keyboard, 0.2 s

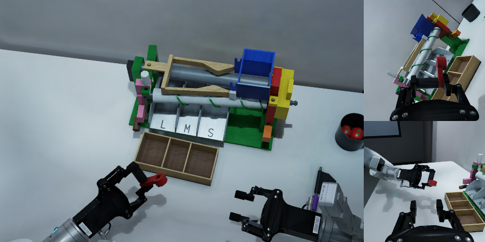R 103 880 324, -96 0 28, 28 -1 96, 34. L -83 916 391, 74 -10 67, 50 76 -43, 43. Camera 1043, 0 87 49, 100 0 0

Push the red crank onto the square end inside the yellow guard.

R> d1 r1 w1 L> d16 r7 s5 i5 e6 j3 x43
